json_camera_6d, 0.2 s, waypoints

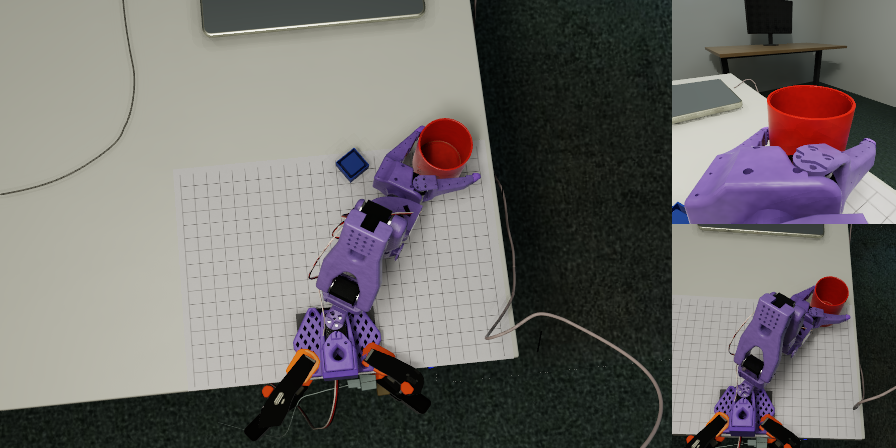R 121 -107 1209, 44 -84 32, 89 44 -8, 82. Camera 1219, 0 -19 -98
{"arm": {"position": [0.121, -0.107, 1.209], "rotation": [0.070, -0.319, -0.945, 0.893, 0.442, -0.083], "gripper": 0.082}}

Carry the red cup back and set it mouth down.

{"arm": {"position": [0.124, -0.107, 1.215], "rotation": [0.043, -0.267, -0.963, 0.894, 0.440, -0.082], "gripper": 0.082}}
